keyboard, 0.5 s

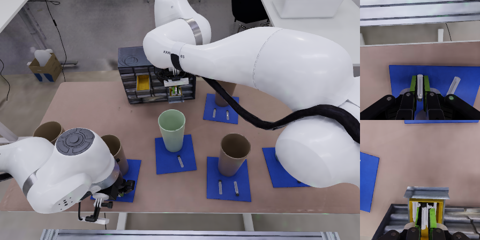R -30 585 584, 1 100 0, -100 1 -9, 12. L -215 700 230, 0 100 3, -100 0 6, 8. Camera 717, -2 80 60, 100 2 0

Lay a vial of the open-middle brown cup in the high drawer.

R> d34 r39 s27 z19 L> d28 r60 s1 x8
